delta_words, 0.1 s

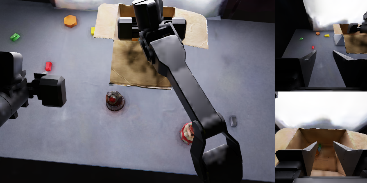R 39 577 457, 0 58 82, 100 1 -1, 46. L -234 471 227, 6 66 75, 100 1 -8, 46. Camera 747, 0 93 37, 100 0 0

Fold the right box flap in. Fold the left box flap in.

R right 1 tipaway 0 close 1 L right 0 close 1
